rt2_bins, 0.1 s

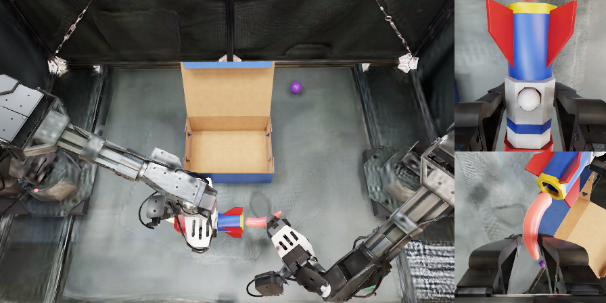R -126 -108 91, 68 39 -63, 40 52 75, 19. L -124 48 74, 1 -1 -100, -100 -1 -1, 47. Camera -295 -15 828, 43 2 -90, 1 -100 -2

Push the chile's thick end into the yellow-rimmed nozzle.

0 128 129 128 128 128 128 245 128 128 128 128 128 128 116
